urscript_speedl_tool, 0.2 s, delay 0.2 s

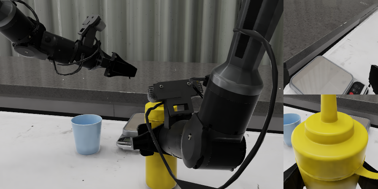R 36 227 546, -24 29 93, 96 -3 26, 62. L -47 135 739, 84 37 39, 42 -1 -91, 100. Camera 336, 0 27 96, 100 0 0

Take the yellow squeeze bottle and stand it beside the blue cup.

speedl(in_tool([0.004, 0.002, -0.002, 0.00, 0.00, 0.00]), a=5) # right
rq_move(121) # right
speedl(in_tool([0.000, 0.000, 0.000, 0.00, 0.00, 0.00]), a=5) # left
rq_move(0) # left
